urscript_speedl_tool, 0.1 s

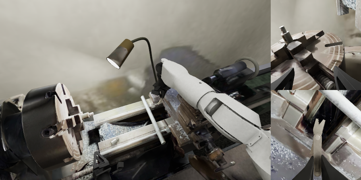R 177 659 568, 10 97 -22, -81 21 55, 11. L -187 690 211, -48 -8 88, -27 96 -6, 61. Base. Camera 787, 0 73 69, 100 0 0

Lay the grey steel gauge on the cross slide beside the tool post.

speedl(in_tool([-0.264, -0.126, -0.045, 0.04, -0.31, -0.06]), a=5) # right
rq_move(255) # right
speedl(in_tool([0.000, 0.000, 0.000, 0.00, 0.00, 0.00]), a=5) # left
rq_move(82) # left
set_base([0.000, 0.003, -0.01])
